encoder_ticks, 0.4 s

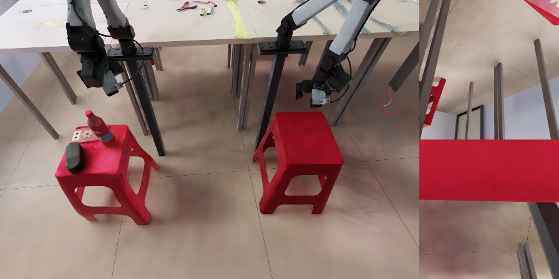R joints -144 133 38 -7 -7 35, -143 -469 -168, 23 1 -97, 0 100 1, 98. L joints 177 107 55 -64 21 -38, -189 413 12, 43 33 -84, -64 77 -2, 98. Camera -954 8 550, 63 -1 -78, -4 -100 -2
407,3556,2481,1970,1967,2444,98,4057,3261,2671,1319,2290,1611,98

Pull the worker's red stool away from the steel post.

400,3653,2382,2192,2034,2267,98,4070,3324,2675,1371,2106,1702,98
